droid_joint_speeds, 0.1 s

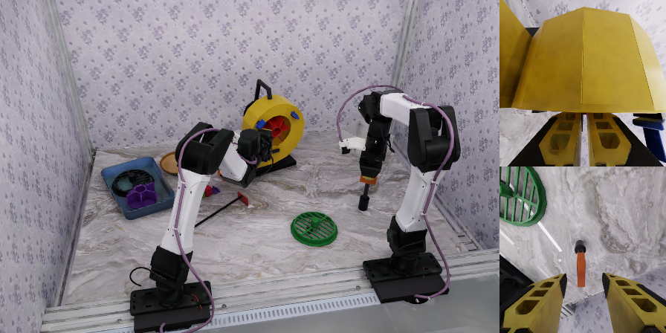R joints 0 87 71 -71 -1 -63, 272 -302 142, 6 0 -100, 88 -47 6, 46. L joints -39 123 65 57 -7 -91, 481 -34 173, 87 -50 -2, 2 -1 100, 4. Camera -735 226 941, 80 -13 -58, -16 -99 0

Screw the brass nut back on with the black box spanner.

[0.00, 0.13, 0.01, 0.00, 0.00, 0.00, 0.50, 0.00, 0.00, 0.00, 0.00, 0.00, 0.00, 1.00]
